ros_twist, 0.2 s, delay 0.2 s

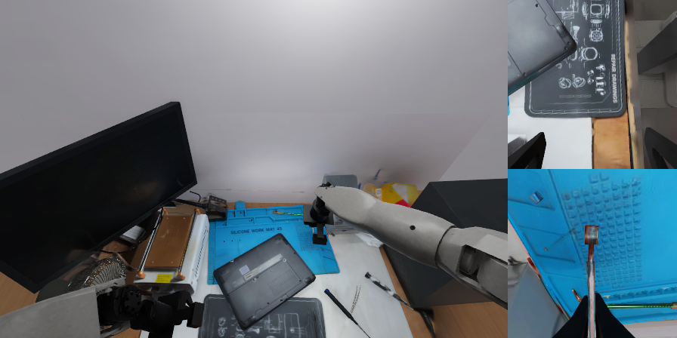R 671 -172 69, 17 -2 -99, 10 100 0, 6. L 310 207 167, 0 -50 -87, -100 1 0, 81. Base. Camera 157 61 875, 71 -1 -71, 0 -100 2

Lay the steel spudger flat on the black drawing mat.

right_twist: {linear: {x: -0.004, y: -0.003, z: -0.003}, angular: {x: 0.00, y: 0.00, z: 0.00}}
right_gripper: {position: 0.001}
left_twist: {linear: {x: 0.000, y: 0.000, z: 0.000}, angular: {x: 0.00, y: 0.00, z: 0.00}}
left_gripper: {position: 0.082}
cmd_vel: {linear: {x: 0.000, y: 0.000}, angular: {z: 0.00}}
